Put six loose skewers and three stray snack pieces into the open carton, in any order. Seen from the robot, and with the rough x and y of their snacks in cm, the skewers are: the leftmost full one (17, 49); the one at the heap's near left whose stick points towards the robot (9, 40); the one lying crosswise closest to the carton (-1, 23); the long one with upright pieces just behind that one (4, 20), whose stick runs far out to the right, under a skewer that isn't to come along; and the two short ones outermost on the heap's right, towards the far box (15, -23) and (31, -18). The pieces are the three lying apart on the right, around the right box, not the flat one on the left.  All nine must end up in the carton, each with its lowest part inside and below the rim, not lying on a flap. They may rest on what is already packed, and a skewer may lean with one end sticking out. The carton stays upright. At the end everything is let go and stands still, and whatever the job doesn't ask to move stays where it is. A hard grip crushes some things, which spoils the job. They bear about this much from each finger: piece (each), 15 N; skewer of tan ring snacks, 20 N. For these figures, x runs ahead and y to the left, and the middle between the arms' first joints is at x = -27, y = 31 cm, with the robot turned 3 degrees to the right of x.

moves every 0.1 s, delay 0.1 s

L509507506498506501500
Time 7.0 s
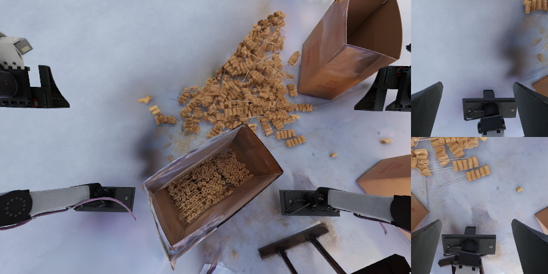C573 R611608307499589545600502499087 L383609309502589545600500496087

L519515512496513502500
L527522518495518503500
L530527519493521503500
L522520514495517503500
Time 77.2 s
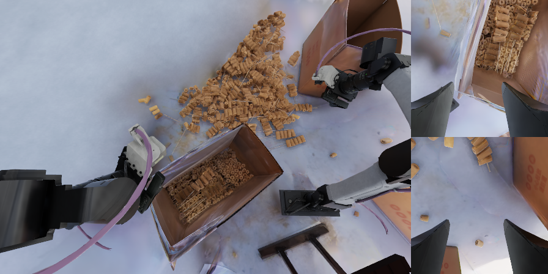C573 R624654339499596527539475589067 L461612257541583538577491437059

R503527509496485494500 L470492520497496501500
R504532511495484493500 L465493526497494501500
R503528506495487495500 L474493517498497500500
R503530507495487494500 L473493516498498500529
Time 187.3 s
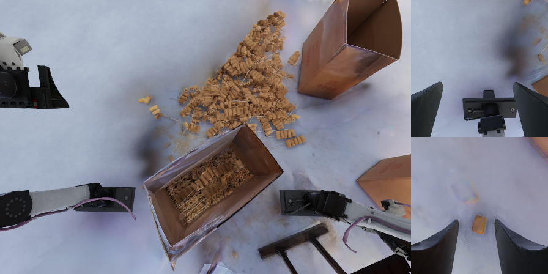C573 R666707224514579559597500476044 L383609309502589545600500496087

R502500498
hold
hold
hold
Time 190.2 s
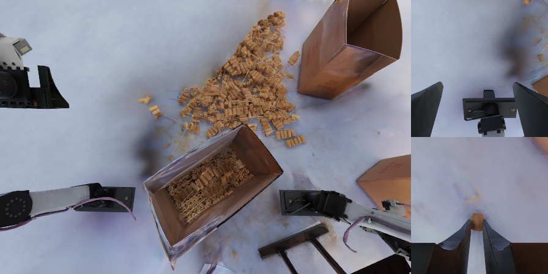C573 R665706224512579560597503477014 L383609309502589545600500496087

R486461518496490497500
R474458530495484497500
R468458535494481497500
R466458537494479497500
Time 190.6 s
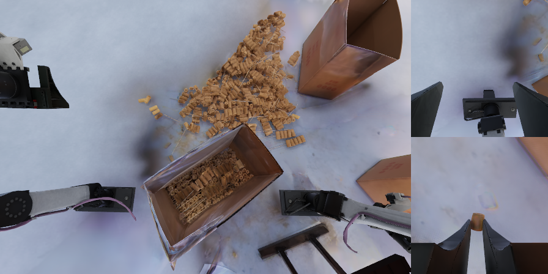C573 R659694232505580559599503488014 L383609309502589545600500496087

R466459537493479497500
R479474522495486497500
R491488507496494498500
R497499498
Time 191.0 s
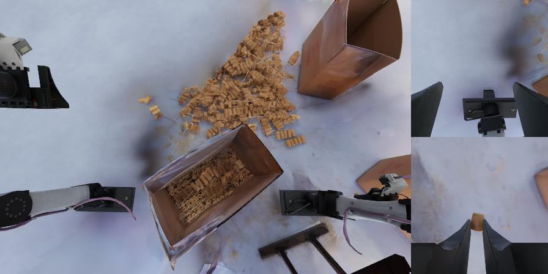C573 R649682243495583556600501509014 L383609309502589545600500496087

R496500498
R497499498
R497499499
R498499499
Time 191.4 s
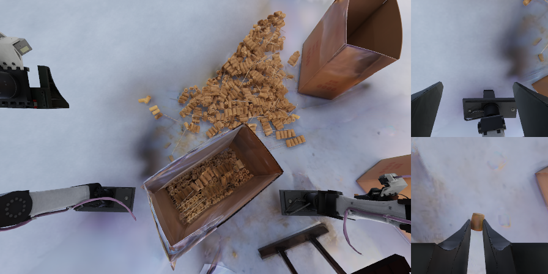C573 R649682243494583555600501509014 L383609309502589545600500496087

R498499499
R499499500
hold
hold
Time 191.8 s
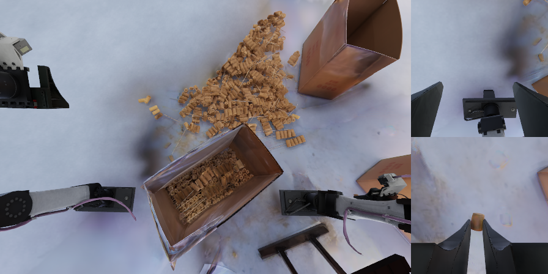C573 R649682243494584554600501509014 L383609309502589545600500496087

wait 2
R493491510500496500500
R485483519499492500500
R476473530498487499500
R471468535497484499500
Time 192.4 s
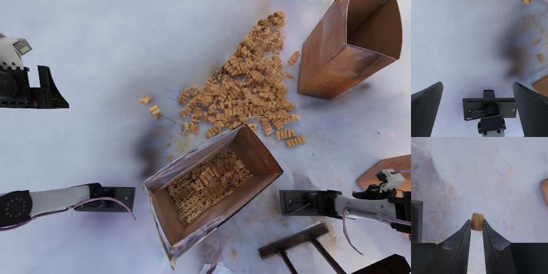C573 R645678247490584553599502516014 L383609309502589545600500496087

R464465537497482499500
R462463537497483499500
R461461534497483499500
R461458532498483498500
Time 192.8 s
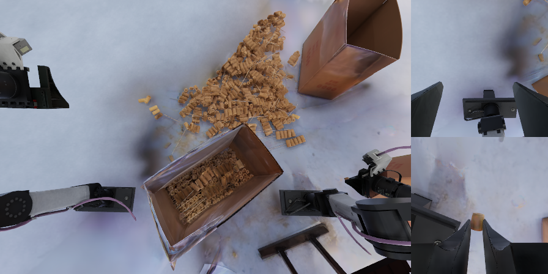C573 R629666260476586546591503541014 L383609309502589545600500496087

R459457529499484498500
R456456527500484499500
R454456523500484500500
R451455521500484501500
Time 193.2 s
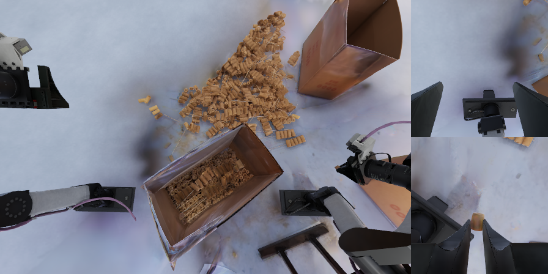C573 R612653269466587536575502566014 L383609309502589545600500496087

R449455516501484502500
R447454513501485502500
R445455509501485502500
R444455507500486503500
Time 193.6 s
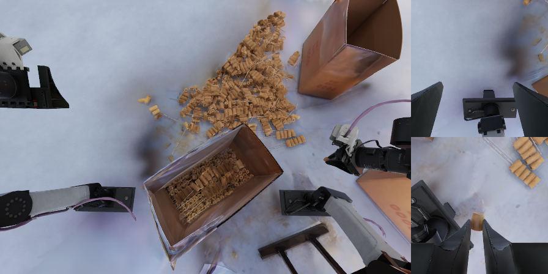C573 R593639274457586526553501585014 L383609309502589545600500496087

R452462505500490503500
R459469505499493502500
R463475505499494501500
R473479507501496501500
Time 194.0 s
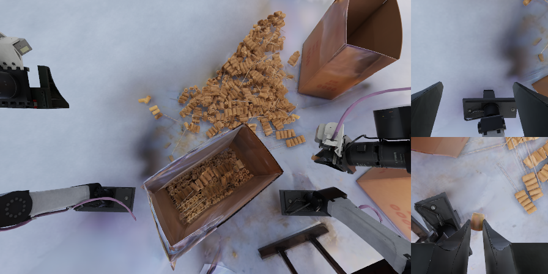C573 R576628272450585516534502594014 L383609309502589545600500496087

R472480508503496501500
R467479507504494500500
R460476506504491501500
R469481508503495501500
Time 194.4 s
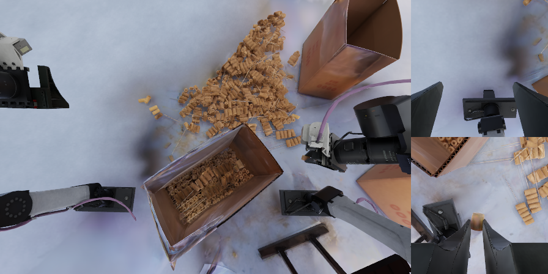C573 R565623271450586510523502597014 L383609309502589545600500496087

R468484508504495501500
R463484506505493501500
R456483504506491501500
R466486505505494501500
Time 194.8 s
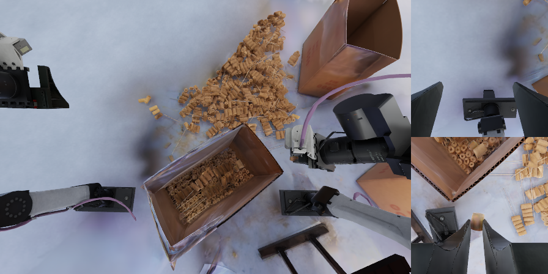C573 R554619270449586505511501599014 L383609309502589545600500496087

R465491506505494500500
R461494505505493500500
R453496504506491500500
R464497505505494500500
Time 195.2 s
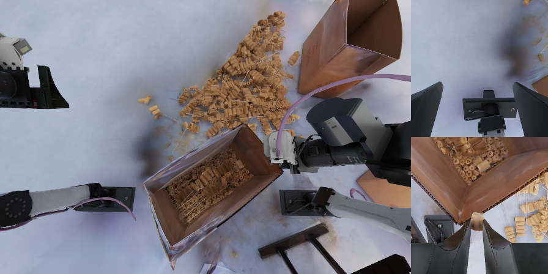C573 R542618268450587502500498600014 L383609309502589545600500496087

R466504507505494500500
R465511508506492499500
R460517507506490498500
R469515507505492498500
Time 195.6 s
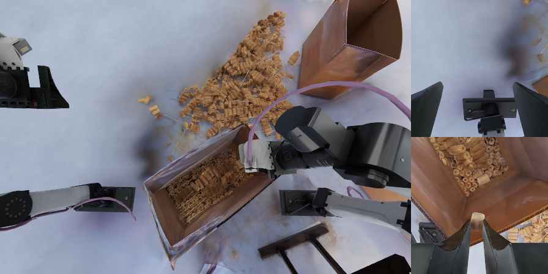C573 R532622267452588500491495599014 L383609309502589545600500496087

R474520508505492497500
R475527509506491497500
R474537508506489495500
R481534507504491494500
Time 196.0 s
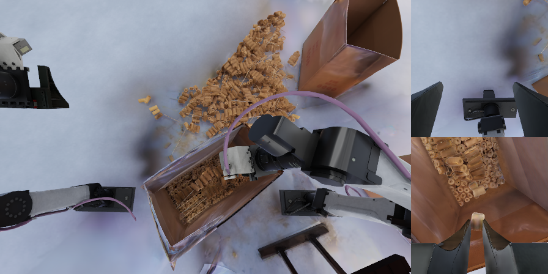C573 R523628268454589499482492598014 L383609309502589545600500496087

R485536507504492494500
R486537507505491495500
R487545506505490493500
R490538505504492493500
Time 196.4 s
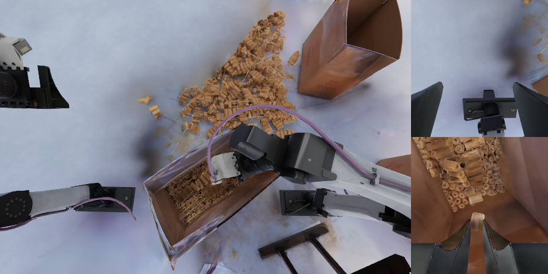C573 R519640268459591498473491596014 L383609309502589545600500496087

R494538505503492494500
R495540505504492495500
R497547505503491494500
R499539504503492494500
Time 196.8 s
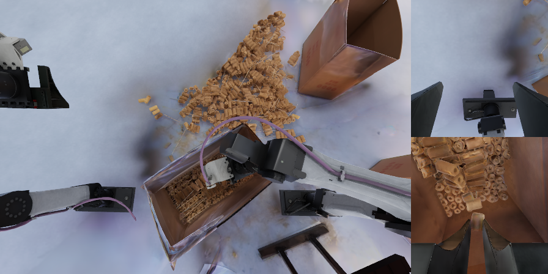C573 R518652268465594497466490593014 L383609309502589545600500496087

R502539503502492494500
R502537503503492496500
R503540502502492495500
R504537502502493494500
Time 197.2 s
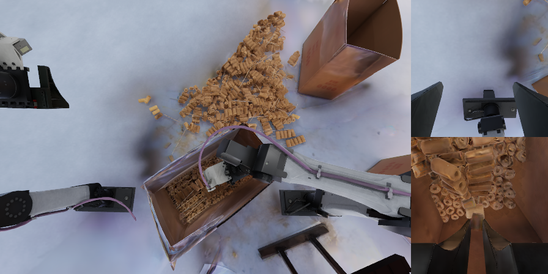C573 R520663268470595496459491591014 L383609309502589545600500496087

R501524503502495496500
R500520503502496497500
R499518504502496499500
R501520503501496498500
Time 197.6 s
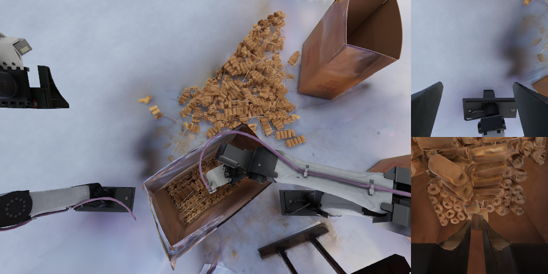C573 R521670268473596495456492589014 L383609309502589545600500496087

R502520503501496497500
R500517504501497498500
R500516504501497498500
R500516504501497498500
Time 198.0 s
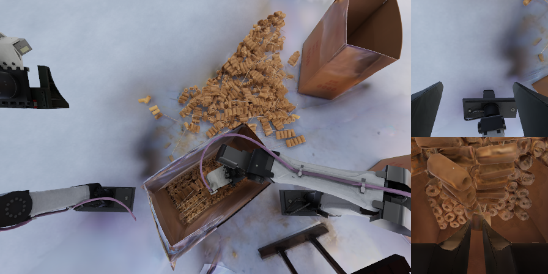C573 R522674267475597495453493588014 L383609309502589545600500496087

R500516504501497498500
R500514504501497498500
R500512504
R500511503
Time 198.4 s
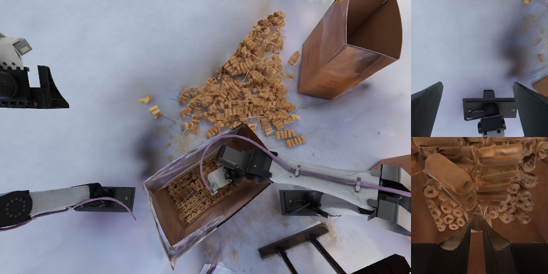C573 R523676268476597495452493587014 L383609309502589545600500496087

R500510503
R500510503
R500510503
R500510503
R500509502
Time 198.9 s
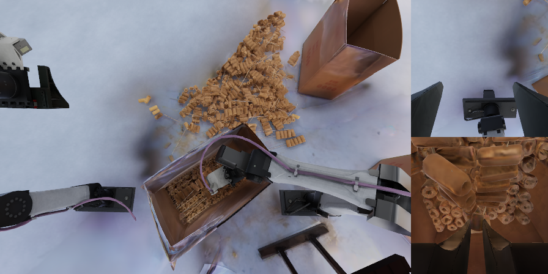C573 R522677268476597495451492587014 L383609309502589545600500496087

R501506500
R501504498
R501502498
R501502498
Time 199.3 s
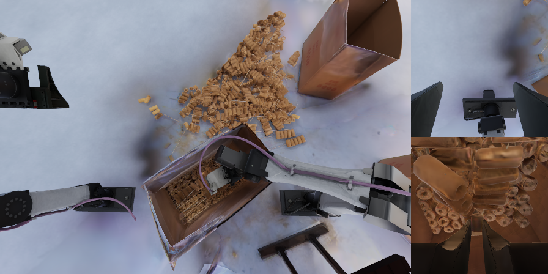C573 R522678269477597496450492586013 L383609309502589545600500496087

R501501498
R501501497
R499498499
R498497499
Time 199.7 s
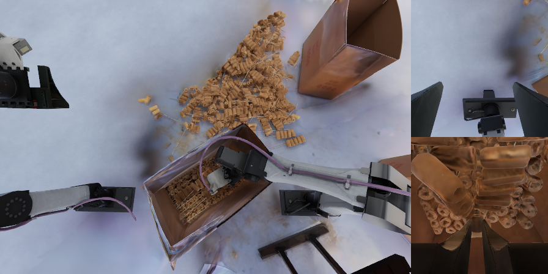C573 R523680268478597495450493586012 L383609309502589545600500496087

R498497499
R498497500
R498497500
R498497500
R498497500500501501518
R498497500500501501518
R498497500500501501511
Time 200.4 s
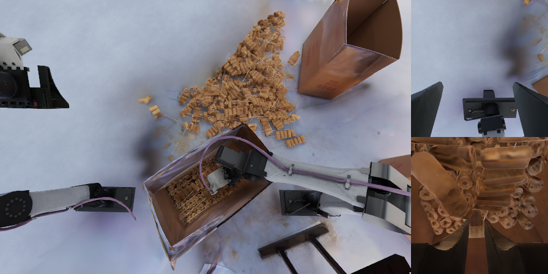C573 R523680268478597494450494586024 L383609309502589545600500496087

R498497501
R499497502
R499497503
R495485503503501502500
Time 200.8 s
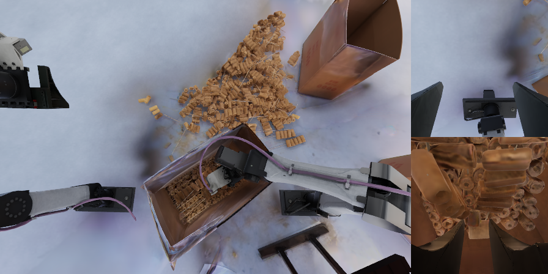C573 R523680268478597493450494587030 L383609309502589545600500496087

R491474504503501503500
R485453508504503507500
R479438511506504510500
R480427513506505512500
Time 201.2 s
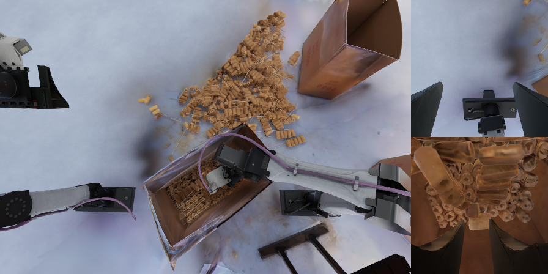C573 R522672268477597494452494588030 L383609309502589545600500496087

R484424514505506512500
R491425515504507511500
R495425517504507511500
R501426521503508512500
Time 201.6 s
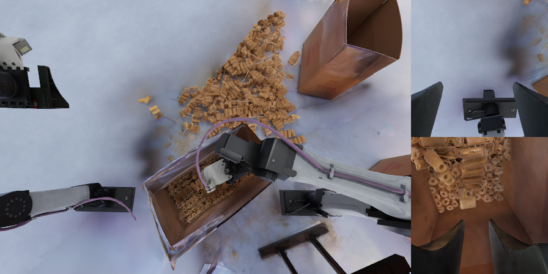C573 R518649270468595497457488590030 L383609309502589545600500496087

R505427523502508513500
R511432531501509513500
R516437537501509513500
R518456540501508510500
